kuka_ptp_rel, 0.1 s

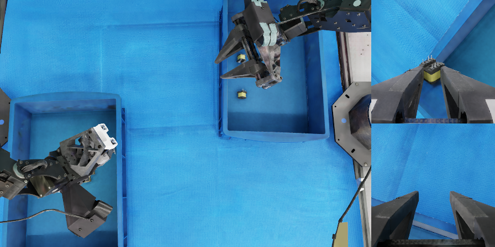R joints -34 -5 45 78 41 -109, 94 -94 148, -26 76 -60, 95 29 -4, 30. L joints -31 -7 39 39 50 1, -78 137 137, 30 -44 -84, -49 69 -54, 13. Camera -163 9 802, 21 -4 -98, 0 -100 4

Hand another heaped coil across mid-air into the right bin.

R: PTP_REL {A1 0.77, A2 1.21, A3 -0.37, A4 3.77, A5 1.80, A6 -3.94}
R: GRIP(31.2)
L: PTP_REL {A1 0.84, A2 0.24, A3 0.02, A4 4.38, A5 -0.89, A6 -1.72}
L: GRIP(0.0)
